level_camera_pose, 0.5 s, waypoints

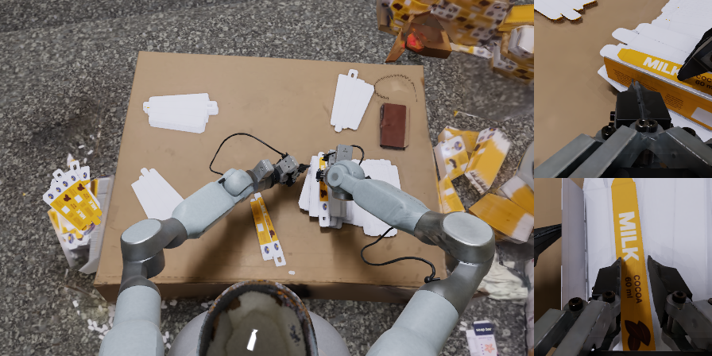R 210 1346 515, -5 93 37, 99 10 -11, 20. L 159 1340 547, 78 47 41, 46 0 -89, 0. Camera 1389, 1 94 35, 100 -1 0
R553836379495593537599510489020 L540835387578547541546500411000

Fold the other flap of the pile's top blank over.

R553837378495593537599509489020 L541834387578547541546500411000
